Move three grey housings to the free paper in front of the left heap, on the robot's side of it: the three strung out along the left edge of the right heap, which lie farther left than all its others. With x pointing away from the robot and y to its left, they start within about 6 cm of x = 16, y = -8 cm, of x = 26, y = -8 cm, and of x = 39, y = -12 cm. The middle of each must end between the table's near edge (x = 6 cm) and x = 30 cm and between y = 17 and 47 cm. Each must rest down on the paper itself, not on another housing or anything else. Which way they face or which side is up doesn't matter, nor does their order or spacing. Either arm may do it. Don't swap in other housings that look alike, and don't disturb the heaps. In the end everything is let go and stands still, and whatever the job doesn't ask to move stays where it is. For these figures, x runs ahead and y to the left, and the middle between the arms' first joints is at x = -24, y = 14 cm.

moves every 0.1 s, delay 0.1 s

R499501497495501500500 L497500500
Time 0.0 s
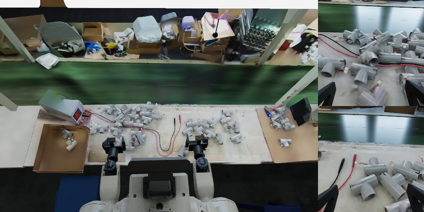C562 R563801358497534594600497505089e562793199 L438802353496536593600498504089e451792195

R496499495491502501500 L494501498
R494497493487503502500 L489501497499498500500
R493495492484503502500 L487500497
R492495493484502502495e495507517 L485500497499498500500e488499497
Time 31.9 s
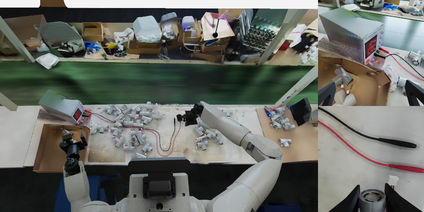C562 R553820386470595495481499598032e632736307 L381781349472536589595498530089e432794203

hold
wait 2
R492499496
R483497492
R473495487
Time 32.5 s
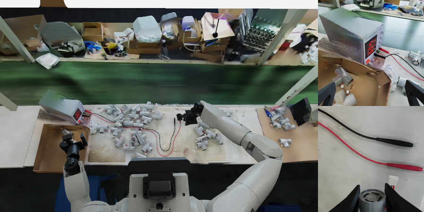C562 R552820385471595495483500599032e632735308 L381781349472536589595498530089e432794203

R467494485
R464493484
R463493485
R464493485
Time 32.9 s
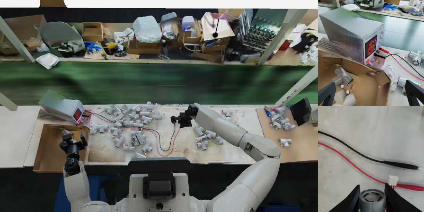C562 R540818379471595495483500598032e630737309 L381781349472536589595498530089e432794203

R465494485
R465493484e490512504
R465493484e489512504
R464495483
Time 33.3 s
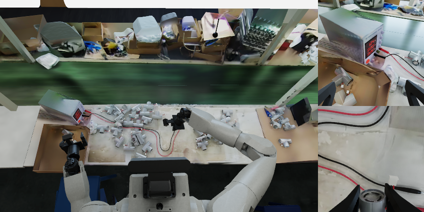C562 R527815373470595495483500599032e626739311 L381781349472536589595498530089e432794203

R465497482
R464495484
R465495485
R465496485
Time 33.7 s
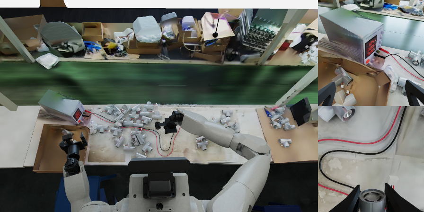C562 R515814367470595495483500599032e621743314 L381781349472536589595498530089e432794203

R464497484
R464497483
R463498483
R464499484
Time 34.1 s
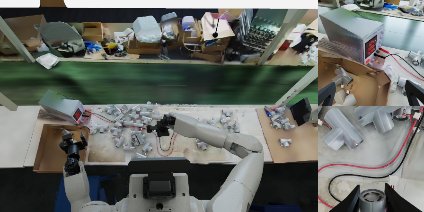C562 R502813361471595495483500599032e614747317 L381781349472536589595498530089e432794203

R464499484
R464499483
R464499483500498501490
R463499483
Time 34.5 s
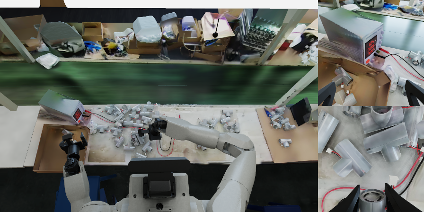C562 R489813354470595495482500598032e606751320 L381781349472536589595498530089e432794203

R464499484
R464499484
R465498483e476461537
R465494488e471456540
